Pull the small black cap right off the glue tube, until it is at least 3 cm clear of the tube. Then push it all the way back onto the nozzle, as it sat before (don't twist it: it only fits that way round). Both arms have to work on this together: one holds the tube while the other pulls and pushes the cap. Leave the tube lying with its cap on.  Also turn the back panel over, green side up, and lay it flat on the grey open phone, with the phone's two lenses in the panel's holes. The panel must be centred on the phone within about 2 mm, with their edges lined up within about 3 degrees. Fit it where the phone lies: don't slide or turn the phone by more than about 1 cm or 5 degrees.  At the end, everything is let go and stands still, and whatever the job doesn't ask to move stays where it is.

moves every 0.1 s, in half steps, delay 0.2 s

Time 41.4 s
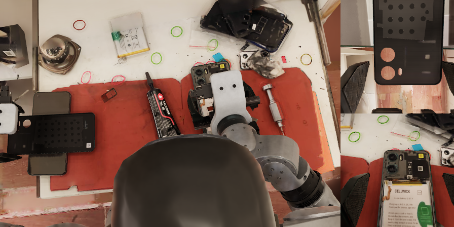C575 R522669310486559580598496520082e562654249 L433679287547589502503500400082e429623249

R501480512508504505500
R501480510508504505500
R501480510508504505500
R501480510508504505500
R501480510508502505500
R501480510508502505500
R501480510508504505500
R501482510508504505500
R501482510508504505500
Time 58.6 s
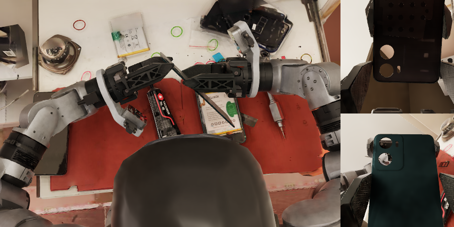C575 R506648305400498498497585552074e569642268 L503645310592483534498586550074e440641255

R500496502500500500494
R500496502500500500504
R500496502
hold
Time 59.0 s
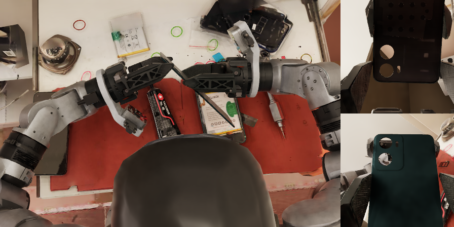C575 R506648305400498498498585552074e569642268 L503645310592482534498586551074e440641255

hold
hold
hold
L500500498500500500514
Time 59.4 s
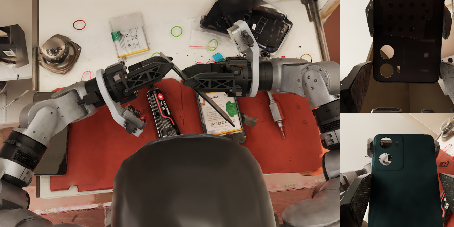C575 R506647305400499498498585552074e569642268 L503645310592482534498586550074e440642255

L500500498500500500509
L500502500500500502507
L500504502
L500504502
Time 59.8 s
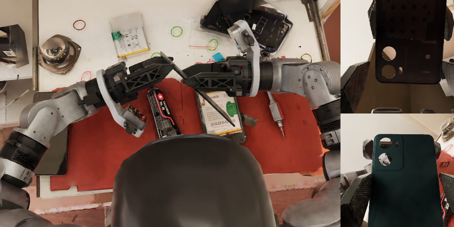C575 R506647305400498498498586552074e569642268 L503644310592482533499586551082e440642255

L500502502
L478508496
L457510487
R506510501505508489500 L434512481
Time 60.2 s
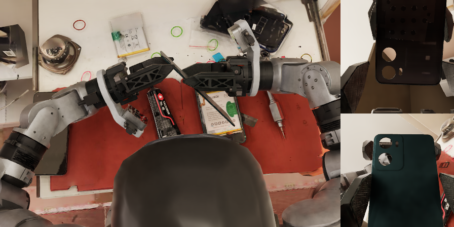C575 R506647306400498499497585552074e569642268 L503644309593482533499586551082e439641254

R510518503509518475500 L426510480
R514520503509522469500 L420506481
R512514501507520471500 L418502481
R510510501506516479500 L431500486
